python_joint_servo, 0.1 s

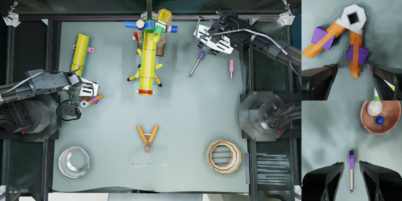R joints -50 9 23 0 57 71, 269 -229 54, 0 0 -100, -50 -86 0, 25. L joints 29 -6 53 1 41 129, 122 259 13, 1 -2 -100, 20 98 -2, 44. Camera 3 -2 854, 7 0 -100, 0 -100 0
right.servo_j([-0.875, 0.158, 0.403, 0.001, 0.992, 1.246])
right.gripper.move(0.025)
left.servo_j([0.503, -0.103, 0.932, 0.014, 0.711, 2.256])
left.gripper.move(0.044)

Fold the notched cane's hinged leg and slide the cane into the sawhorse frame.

right.gripper.move(0.026)
left.servo_j([0.506, -0.092, 0.944, 0.013, 0.708, 2.255])
left.gripper.move(0.040)
